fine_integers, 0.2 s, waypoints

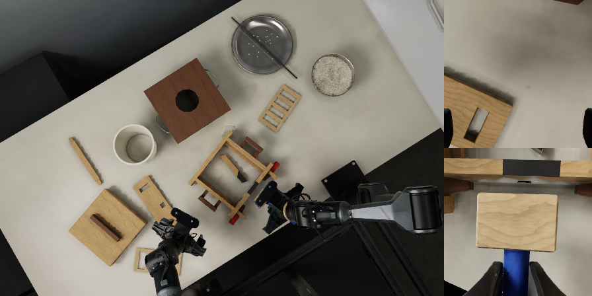R 125 -59 96, 17 17 -97, 35 -93 -10, 16. L 195 201 78, 9 -25 -96, -86 -51 5, 89. Camera 247 52 1331, 8 -5 -100, -52 -86 0
12504,-5892,9595,-29397,-5233,-2983,1649,19535,20138,7754,25673,-14466,3077,8921

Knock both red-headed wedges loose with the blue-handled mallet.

12627,-5604,9366,-29388,-5147,-3059,132,20796,16718,9178,24714,-15108,4163,8997
